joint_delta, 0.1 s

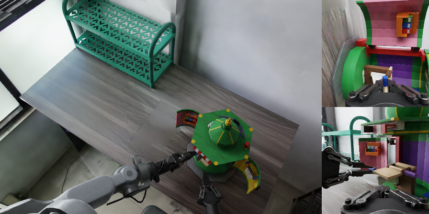R joints -58 55 -37 97 21 16 25, 401 78 95, 77 62 -14, 63 -78 0, 1. L joints 79 -51 -9 -96 -115 8 15, 445 143 109, 85 -51 -17, 17 -5 98, 10. Camera 62 53 1073, 43 28 -86, 54 -84 0

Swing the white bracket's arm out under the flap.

R500500500500500500500501 L497498502506502502502490
